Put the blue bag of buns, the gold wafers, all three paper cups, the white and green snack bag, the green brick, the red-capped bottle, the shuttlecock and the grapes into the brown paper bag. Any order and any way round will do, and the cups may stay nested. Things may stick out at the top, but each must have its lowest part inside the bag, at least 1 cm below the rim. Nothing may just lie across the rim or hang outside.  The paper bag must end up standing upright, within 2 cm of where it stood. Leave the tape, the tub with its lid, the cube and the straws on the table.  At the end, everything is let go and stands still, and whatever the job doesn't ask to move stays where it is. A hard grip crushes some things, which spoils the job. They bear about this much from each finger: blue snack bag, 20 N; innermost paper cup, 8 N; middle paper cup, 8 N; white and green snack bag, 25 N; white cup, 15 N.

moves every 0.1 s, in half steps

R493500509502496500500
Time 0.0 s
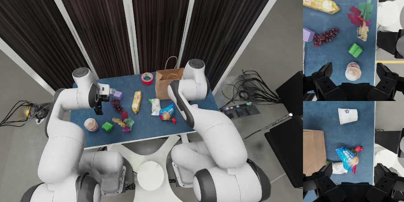C562 R547721370497600501508501400085e557636252 L423721360500600497511497401085e431636243

R483498518502494500500
R462498539506484501500
R444500557508476501500
R444504555504476501500
R435512559504472503500
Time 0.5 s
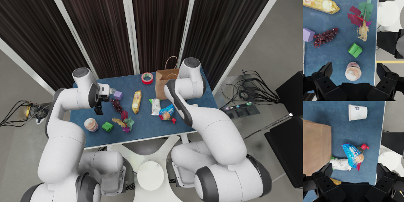C562 R541719376497600506518506402085e558635256 L423721360500600497511497401085e431636243

R428516565506466503500
R431516563506468503500
R425520562508464503500
R419524561508460503500
R430522549506468503500
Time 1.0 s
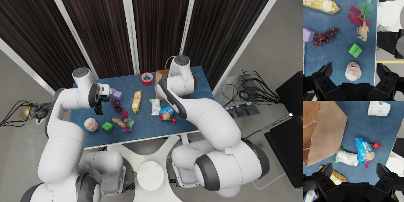C562 R530721386496599511538512408085e558631266 L423721360500600497511497401085e431636243

R427526546508464503500
R423530548510460501500
R436524537508468501500
R430530537508466501500
R426534538510460499500
